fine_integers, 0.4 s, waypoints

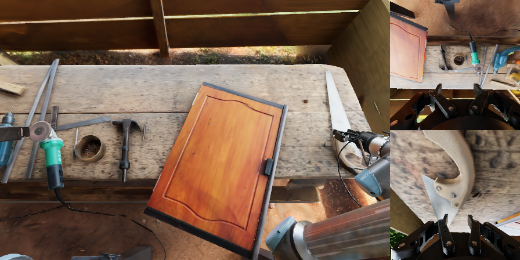R 534 -643 56, 67 1 -74, -1 100 0, 57. L 371 419 422, 49 -2 -87, 0 100 -2, 88. Camera 178 -1 814, 44 0 -90, -1 -100 0
53405,-64253,5638,-127,24082,47,5729,37093,41900,42249,-33,26248,-271,8760

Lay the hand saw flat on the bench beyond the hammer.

53405,-64253,3038,-24,24126,-16,5760,37094,41900,42251,-32,26248,-271,8760
